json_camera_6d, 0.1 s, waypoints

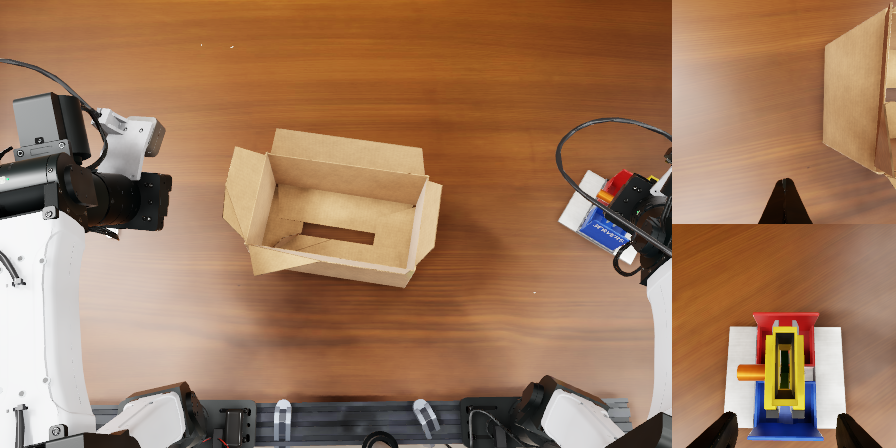R 435 -28 798, 35 -23 91, 82 54 -18, 48. L -225 -30 732, 25 -3 97, 96 9 -25, 0. Camera 896, 0 -30 -95
{"right": {"position": [0.435, -0.028, 0.798], "rotation": [0.451, -0.808, -0.379, 0.821, 0.542, -0.179], "gripper": 0.048}, "left": {"position": [-0.225, -0.030, 0.732], "rotation": [0.084, -0.995, -0.053, 0.963, 0.095, -0.251], "gripper": 0.000}}

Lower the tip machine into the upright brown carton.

{"right": {"position": [0.435, -0.036, 0.790], "rotation": [0.434, -0.803, -0.409, 0.830, 0.533, -0.164], "gripper": 0.049}, "left": {"position": [-0.227, -0.032, 0.737], "rotation": [0.094, -0.995, -0.041, 0.966, 0.101, -0.240], "gripper": 0.001}}
